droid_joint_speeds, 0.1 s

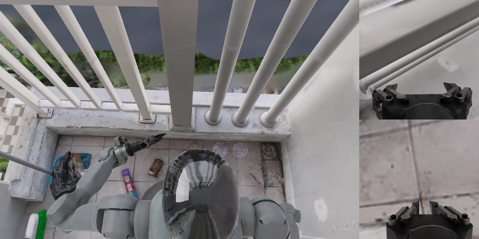R joints -107 69 49 94 -65 6 -59, -13 -446 27, -12 -3 -99, 98 -17 -11, 21. L joints 61 -40 4 -78 -86 18 74, 368 128 396, 29 -92 26, -50 9 86, 96. Camera -4 30 1555, 37 2 -93, 1 -100 -1

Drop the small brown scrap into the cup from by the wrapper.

[0.03, 0.01, -0.03, -0.05, -0.02, 0.00, 0.02, 0.78, 0.00, 0.00, 0.00, 0.00, 0.00, 0.00, 0.00, 0.01]
